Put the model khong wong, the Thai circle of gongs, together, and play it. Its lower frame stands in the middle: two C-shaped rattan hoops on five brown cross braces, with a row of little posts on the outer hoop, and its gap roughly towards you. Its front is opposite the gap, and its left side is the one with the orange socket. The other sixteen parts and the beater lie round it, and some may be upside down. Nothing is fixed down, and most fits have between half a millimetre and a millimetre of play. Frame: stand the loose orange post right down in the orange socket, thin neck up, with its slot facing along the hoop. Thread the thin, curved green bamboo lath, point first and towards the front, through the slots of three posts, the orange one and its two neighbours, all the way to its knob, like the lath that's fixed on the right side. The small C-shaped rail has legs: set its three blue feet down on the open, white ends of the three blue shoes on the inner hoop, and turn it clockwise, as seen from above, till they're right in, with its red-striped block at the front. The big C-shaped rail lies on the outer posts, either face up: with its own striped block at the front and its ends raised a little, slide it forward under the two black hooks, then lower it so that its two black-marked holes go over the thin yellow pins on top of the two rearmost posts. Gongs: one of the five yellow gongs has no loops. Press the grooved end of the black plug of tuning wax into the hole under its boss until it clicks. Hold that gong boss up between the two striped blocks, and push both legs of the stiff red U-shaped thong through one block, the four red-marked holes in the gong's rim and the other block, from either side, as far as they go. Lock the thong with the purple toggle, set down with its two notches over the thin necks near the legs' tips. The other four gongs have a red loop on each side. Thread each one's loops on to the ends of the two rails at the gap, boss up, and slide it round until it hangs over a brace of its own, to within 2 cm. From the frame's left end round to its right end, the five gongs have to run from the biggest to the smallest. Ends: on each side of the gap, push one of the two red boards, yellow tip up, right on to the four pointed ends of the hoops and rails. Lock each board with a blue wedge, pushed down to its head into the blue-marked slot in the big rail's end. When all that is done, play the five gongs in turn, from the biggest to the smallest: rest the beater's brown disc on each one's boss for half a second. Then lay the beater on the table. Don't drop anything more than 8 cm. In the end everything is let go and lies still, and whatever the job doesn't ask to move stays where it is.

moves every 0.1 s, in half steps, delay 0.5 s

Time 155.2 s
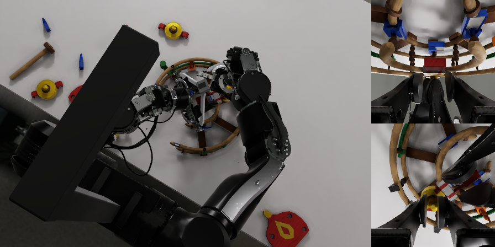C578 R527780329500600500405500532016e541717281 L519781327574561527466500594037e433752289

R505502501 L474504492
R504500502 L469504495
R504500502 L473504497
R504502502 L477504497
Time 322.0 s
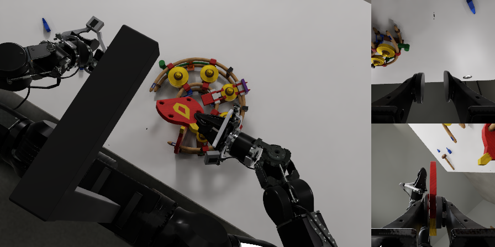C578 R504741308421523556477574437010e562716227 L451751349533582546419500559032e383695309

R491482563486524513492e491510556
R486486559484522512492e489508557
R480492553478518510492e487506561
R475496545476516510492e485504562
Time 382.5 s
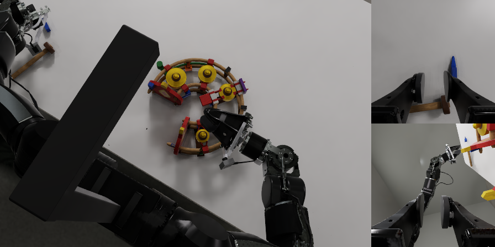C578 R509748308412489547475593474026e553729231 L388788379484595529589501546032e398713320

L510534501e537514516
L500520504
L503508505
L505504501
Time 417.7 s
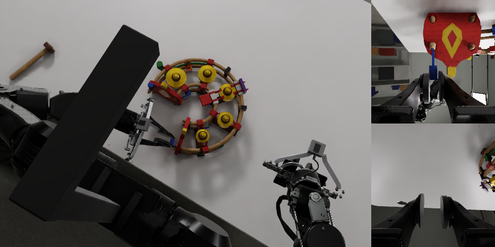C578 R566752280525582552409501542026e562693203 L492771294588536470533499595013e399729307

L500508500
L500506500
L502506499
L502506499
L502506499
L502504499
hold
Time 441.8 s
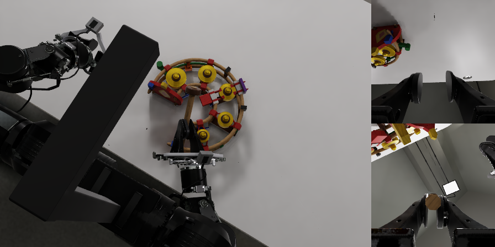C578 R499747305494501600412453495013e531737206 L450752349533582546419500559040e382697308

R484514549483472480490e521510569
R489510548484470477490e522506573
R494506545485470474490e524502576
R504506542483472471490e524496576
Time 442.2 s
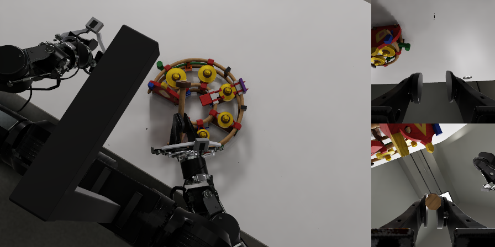C578 R495752311479511597410459486013e534738213 L450752349533582546419500559040e383697308

R509502539484474468490e524492576
R517496537485476467490e521488576
R522492534488478468490e520484570
R527490531489482469490e518482563
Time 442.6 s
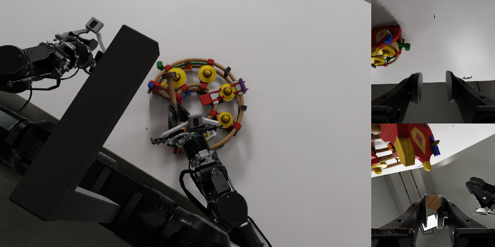C578 R492757318463530588409471471013e538740225 L450752349533582546419500559040e383697308

R526488524490486471490e515482554
R524486521493490476490e510484545
R517486518495492484490e509486534
R512490512497496490490e506492522
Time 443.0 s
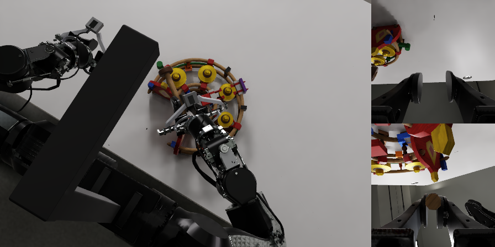C578 R495760323458552575410488458013e542738238 L450752349533582546419500559040e383697308

R504494507e502496511
R498496504
R496498500
hold
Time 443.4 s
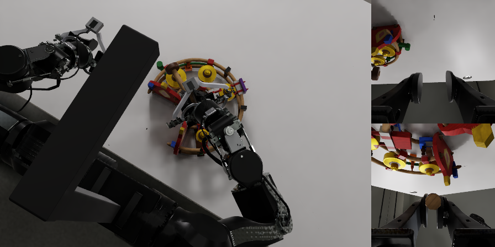C578 R500759326462564567413500451013e544735247 L450752349533582546419500559040e383697308

hold
R496510500
R496520500
R497534499
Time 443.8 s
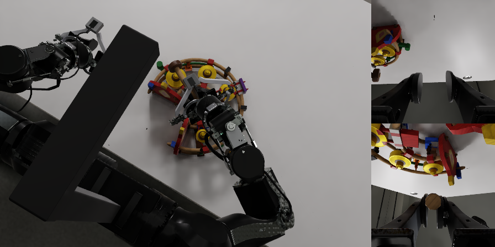C578 R501758327464565567413502451013e545735248 L450752349533582546419500559040e383697308

R496544498
R496540493
R494530494
R495516496
R495510496
R496504498
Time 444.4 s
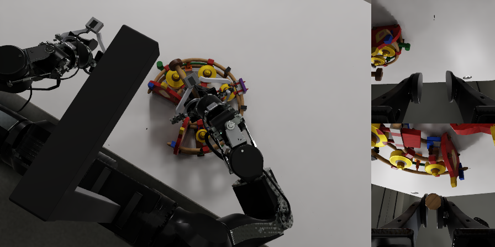C578 R501762328464564568413503451013e544735248 L450752349533582546419500559040e383697308

R498504497
R498504497
R498504497
R498504497
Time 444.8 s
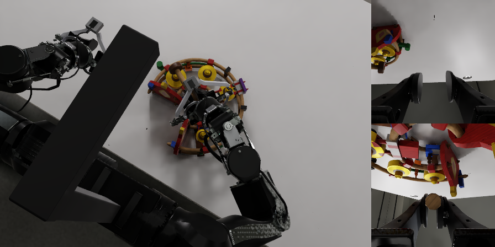C578 R501765328464564568413502451013e543736247 L450752349533582546419500559040e383697308

hold
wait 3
R502508499494498497490
R505516497487494494490
R503520501491496496490
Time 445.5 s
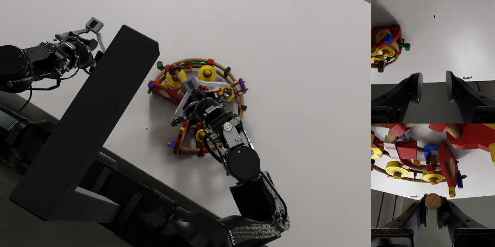C578 R501766327463564567413502451013e543736247 L450752349533582546419500559040e383697308

R502514508
R498512504
R498510501
R498510501
R499510498
R501512497
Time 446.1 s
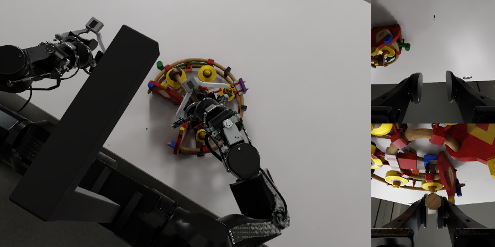C578 R501770326463569563414501449013e543736248 L450752349533582546419500559040e383697308

R500512496
R500514496
R501516495
R500514493
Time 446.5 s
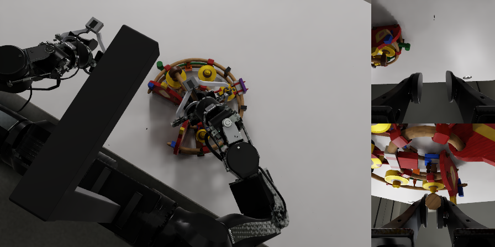C578 R501770328463567564414501449013e542736248 L450752349533582546419500559040e383697308

R502512492
R502512492
R502512492
R502514492
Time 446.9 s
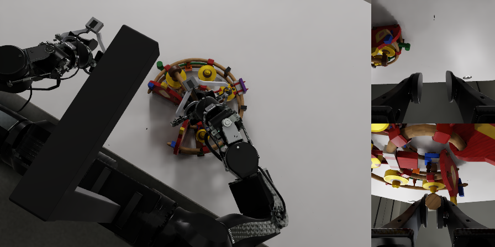C578 R501771328463567565414501449013e542737248 L450752349533582546419500559040e383697308

R502512492
R502512492
R502510492
R500510493
R500508493
R501508495
R500506496
hold
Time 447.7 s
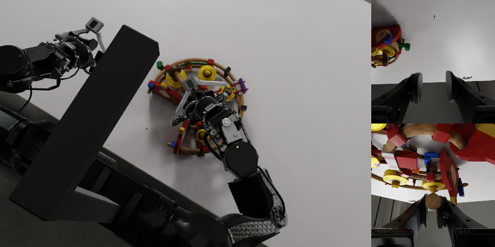C578 R501771328463567565414501449013e542737248 L450752349533582546419500559040e383697308

hold
hold
R502502499
R502504499
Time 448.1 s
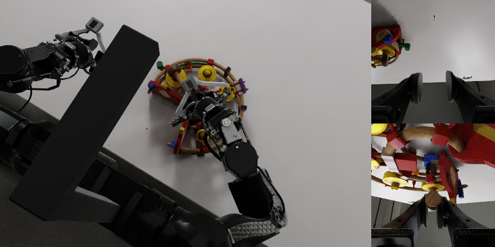C578 R501772328463568564414501449013e542737248 L450752349533582546419500559040e383697308

R503506498
R503508498
R503506498
R503504498
R503504498
R503502498
R504502500
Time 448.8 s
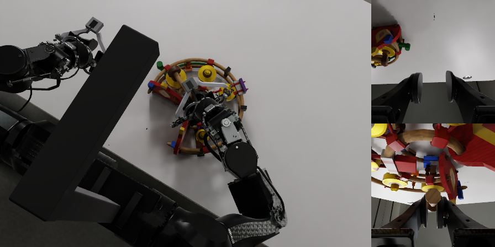C578 R501772328463567564414501449013e542737248 L450752349533582546419500559040e383697308

hold
hold
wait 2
R501486502
R499472503
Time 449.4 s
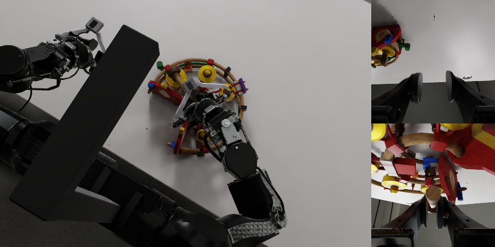C578 R501773327463568563414501449013e542737248 L450752349533582546419500559040e383697308

R513464506
R526456513502500499490
R558454524503500498490
R579452533505500497490
R590456540508504498490
R586464540506502499490
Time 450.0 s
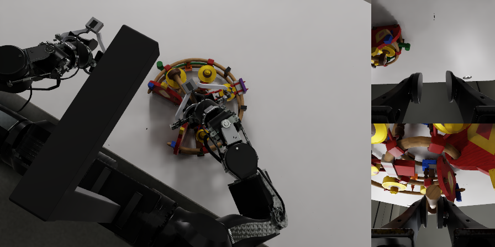C578 R501773325463571560414499448013e543736248 L450752349533582546419500559040e383697308

R553476536507502500490
R527480538513502502490
R499486531514498504490
R491490528512500505490
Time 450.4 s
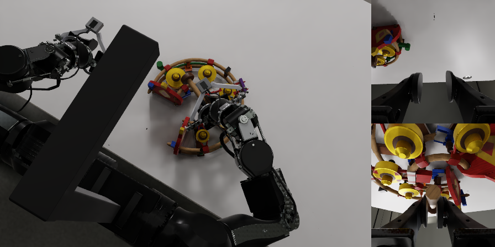C578 R515772324465577554415499447013e548732248 L450752349533582546419500559040e383697308

R486486527513500506490
R485484525512498505490e504492511
R485484525510500506490e507490512
R488484523509500504490
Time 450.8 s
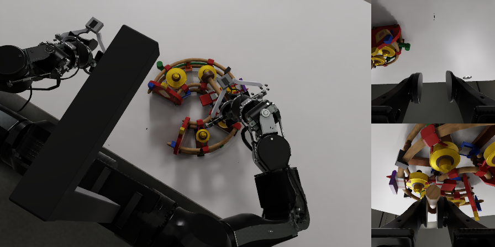C578 R524774325468579553414499448013e551729249 L450752349533582546419500559040e383697308

R490486522508500502490
R490488522508500502490
R490490522508500502490
R489490520510500501490
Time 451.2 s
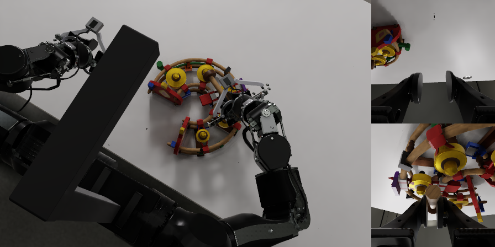C578 R524775326466577554414499448013e552728249 L450752349533582546419500559040e383697308

R487488521510500501490
R487486521508500502490
R487486521508500502490
R487484521509500504490
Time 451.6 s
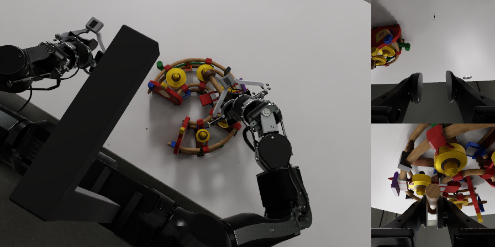C578 R524775326466577554415499448013e552728249 L450752349533582546419500559040e383697308

R487484521509500504490
R487484521508500502490
R487484521508500502490
R487484521508502502490
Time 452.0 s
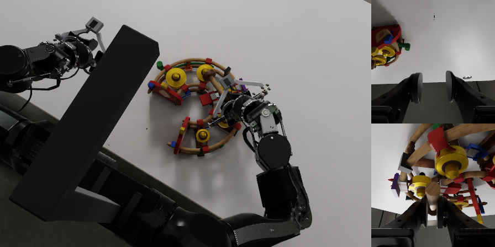C578 R524776326466577554415500448013e552728249 L450752349533582546419500559040e383697308

R487484521508502502490
R487484521508500502490
R489484520508500502490
R489484520508500502490
R489484520508500502490
R489484520508500502490
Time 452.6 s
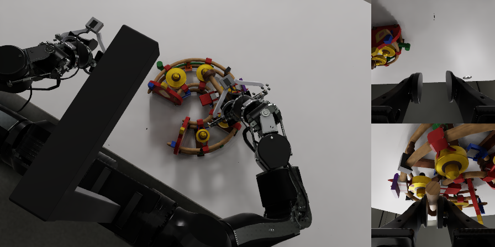C578 R524776326466577554415500448012e552728249 L450752349533582546419500559040e383697308

R489484520506500503490
R491470519509500504490
R491454519509502504490
R491442517509500504490
R489436518509498504490
R489438532510500501490
R480444544509500499490
R473458546507498500490
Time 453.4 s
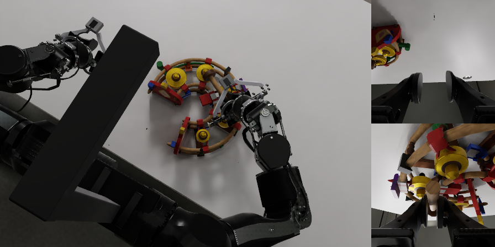C578 R524776326468578554414500449013e552728249 L450752349533582546419500559040e383697308

R468466544509496504490
R477472532509498504490
R485474522509498504490
R488474519509498504490
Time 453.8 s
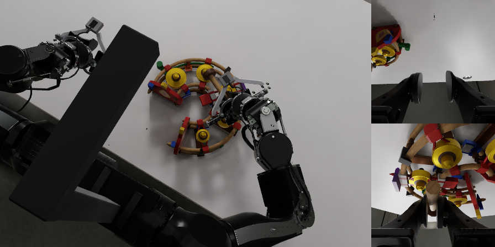C578 R524771327470580552413500450013e553726251 L450752349533582546419500559040e383697308

R489474520509498504490
R489474520509498504490
R488474519509498504490
R490480515506498503490
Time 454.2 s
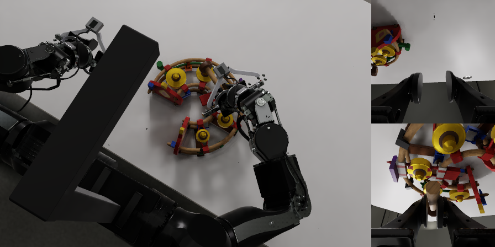C578 R521770330470580552414500449013e552726255 L450752349533582546419500559040e383697308

R493488508
R496492505
R497496502
hold
hold
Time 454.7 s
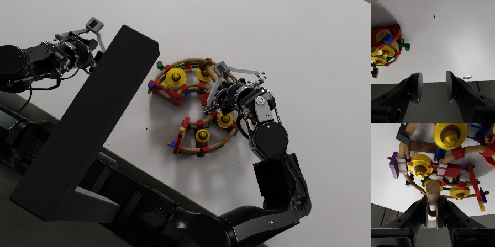C578 R521768331469579553414501449013e552726255 L450752349533582546419500559040e383697308

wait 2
R504502495494500497490
R511506491486500492490
R510514494490500494490
R504520500
R502520496
R501512495
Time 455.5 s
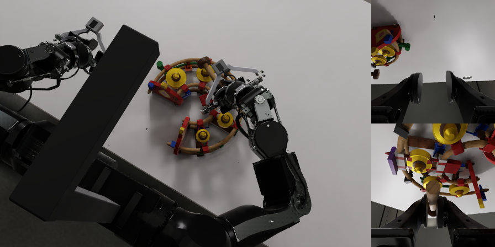C578 R520767332468579553414500448013e552726256 L450752349533582546419500559040e383697308

R501508495
R502508496
R502508496
R501508495
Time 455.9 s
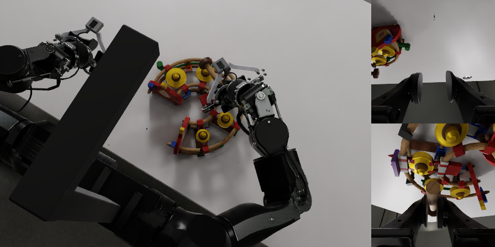C578 R521768332470581551414500449013e552725257 L450752349533582546419500559040e383697308

R502508496
R502506496
hold
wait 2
R500508496
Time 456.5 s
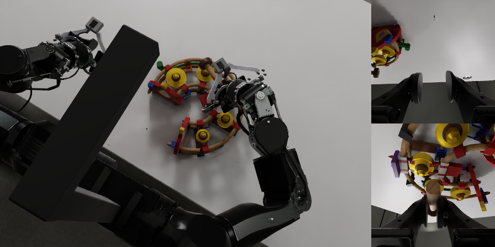C578 R521768332470581550414500448013e551725257 L450752349533582546419500559040e383697308

R498518492499500498490
R498518492
R500512496
R502508499
R502508499
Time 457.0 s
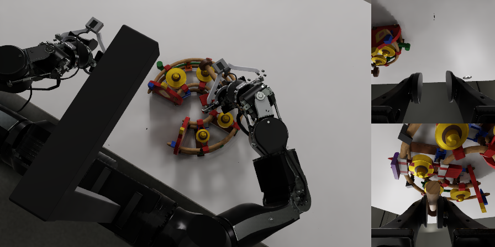C578 R521769332470581551414501449013e551725257 L450752349533582546419500559040e383697308

R501510497
R501510495
R501512495
R503514494
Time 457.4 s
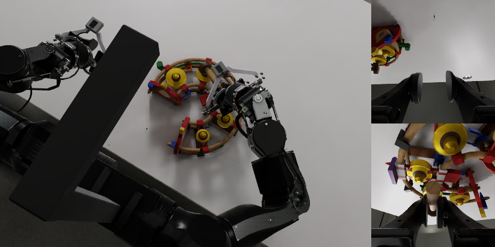C578 R521771331470581550414501448013e551726256 L450752349533582546419500559040e383697308

R503512494
R502512492
R502512492
R502510492
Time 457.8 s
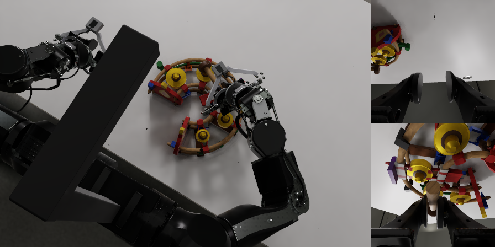C578 R521772331470580551414501449013e551726256 L450752349533582546419500559040e383697308

R502510492
R502510492
R502510492
R502510492
R503508494
R503508494
R503508494
R501506495
R500504496
R499502498
hold
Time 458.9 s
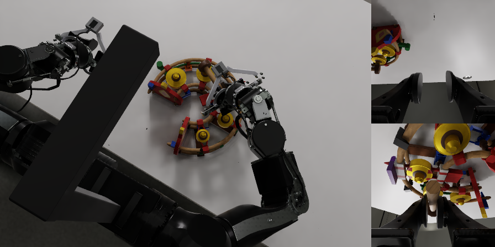C578 R521772331470580552414501449013e551727256 L450752349533582546419500559040e383697308

hold
hold
hold
hold
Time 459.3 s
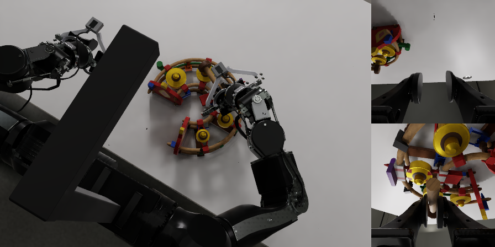C578 R521773331471581551414501449013e550727256 L450752349533582546419500559040e383697308

R501480502
R502462503
R513452499
R526444501508502498490
R544446488509504499490
R555450479509502499490
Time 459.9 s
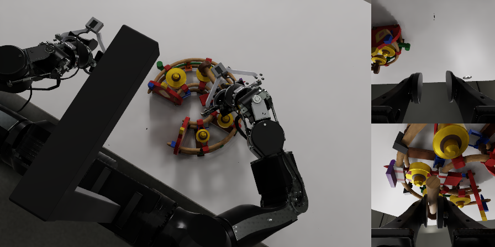C578 R520773330470582549414500448013e551727256 L450752349533582546419500559040e383697308

R565464473506502499490
R564476472506504499490
R542482489510504501490
R524488502510504501490
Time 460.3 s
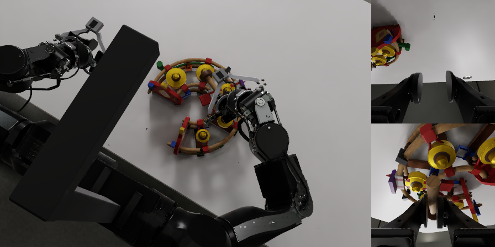C578 R524770323471585543415498447013e554724252 L450752349533582546419500559040e383697308

R506492515511502503490
R497494523512502505490
R497488523511502503490e506492506
R497480523511502503490e507488505
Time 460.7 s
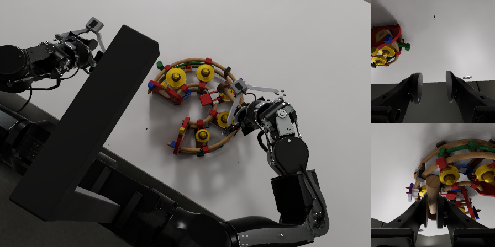C578 R536770314474588541415500447013e558721246 L450752349533582546419500559040e383697308

R498476524511500503490
R503472529513502502490
R500472528514502504490
R500472528514502504490
